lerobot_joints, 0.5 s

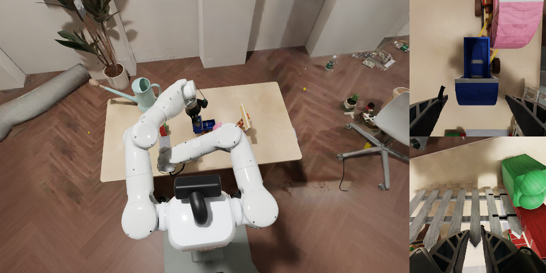R joints 4 -98 -26 -91 -18 26 73, 391 119 127, 49 -10 -87, 18 98 -1, 14. L joints -18 -86 39 -50 -63 34 -64, 542 0 223, 1 -18 -98, -100 -10 1, 75. Camera -138 -21 1304, 46 -1 -89, -6 -100 -2
{"right_j1.pos": 4.2, "right_j2.pos": -97.7, "right_j3.pos": -25.7, "right_j4.pos": -90.5, "right_j5.pos": -18.4, "right_j6.pos": 25.9, "right_j7.pos": 73.1, "right_grip.pos": 17, "left_j1.pos": -17.9, "left_j2.pos": -86.0, "left_j3.pos": 39.1, "left_j4.pos": -50.1, "left_j5.pos": -62.7, "left_j6.pos": 33.8, "left_j7.pos": -63.6, "left_grip.pos": 92}

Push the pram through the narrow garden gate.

{"right_j1.pos": 4.2, "right_j2.pos": -97.7, "right_j3.pos": -25.7, "right_j4.pos": -90.5, "right_j5.pos": -18.4, "right_j6.pos": 25.9, "right_j7.pos": 73.1, "right_grip.pos": 0, "left_j1.pos": -16.1, "left_j2.pos": -86.4, "left_j3.pos": 39.1, "left_j4.pos": -49.6, "left_j5.pos": -62.8, "left_j6.pos": 33.3, "left_j7.pos": -62.0, "left_grip.pos": 92}
